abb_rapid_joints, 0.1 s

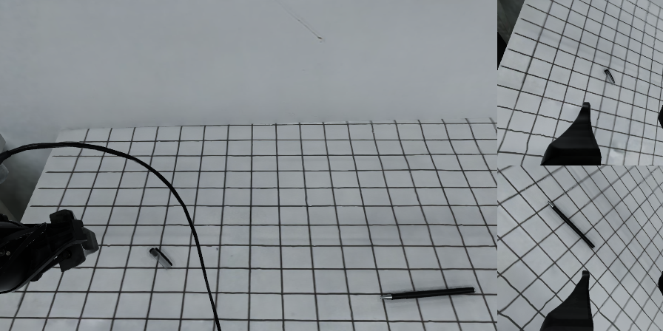R joints -1 47 -26 9 39 -57, 209 -279 143, 54 8 -84, 65 -67 36, 71. L joints -3 55 -37 -11 43 -15, 243 253 177, 52 -14 -85, 22 -93 29, 70. Camera 15 37 570, 66 2 -75, -1 -100 -3
T_ROB_R: MoveAbsJ [-1.0,47.4,-25.9,9.3,39.4,-57.2], vmax, fine, tool0;
T_ROB_R: g_MoveTo 70.6;
T_ROB_L: MoveAbsJ [-3.4,55.2,-37.3,-10.8,43.0,-15.3], vmax, fine, tool0;
T_ROB_L: g_MoveTo 69.8;

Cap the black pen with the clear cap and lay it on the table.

T_ROB_R: MoveAbsJ [-1.3,64.0,-34.7,12.5,44.8,-74.0], vmax, fine, tool0;
T_ROB_R: g_MoveTo 61.2;
T_ROB_L: MoveAbsJ [-4.9,74.0,-49.7,-13.7,50.1,-23.4], vmax, fine, tool0;
T_ROB_L: g_MoveTo 60.9;
